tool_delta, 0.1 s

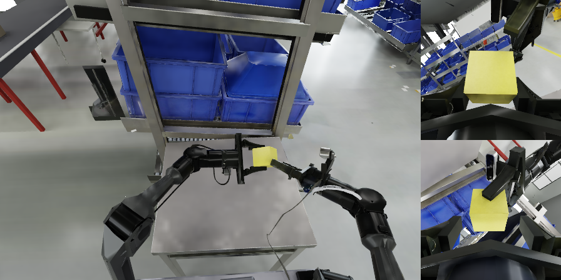R 198 525 367, -71 19 67, -57 -72 -40, 84. L 148 542 408, 100 7 5, 1 47 -88, 55. Camera 814, -2 74 67, 100 3 0

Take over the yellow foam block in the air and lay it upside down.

R499498524501500499500 L500500500500500500489
